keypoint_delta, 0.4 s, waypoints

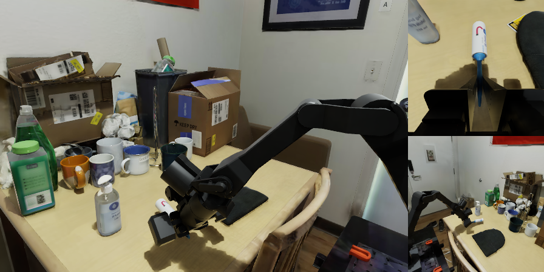R -39 420 524, -34 80 50, 83 0 56, 8. Camera 454, 1 32 95, 100 -4 0

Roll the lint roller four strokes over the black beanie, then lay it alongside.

R571462553501507487487507483
